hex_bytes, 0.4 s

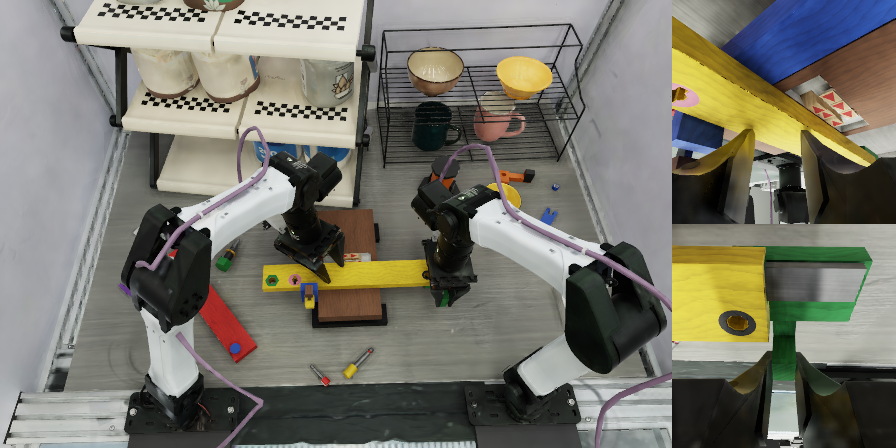R 193 869 378, 0 100 1, 100 0 4, 16. L -24 853 434, 14 98 -10, 61 -1 79, 37. Camera 953, -1 85 53, 100 1 0

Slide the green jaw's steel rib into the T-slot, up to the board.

7FA6A680D800800800FFF7F47FD802800800800A67
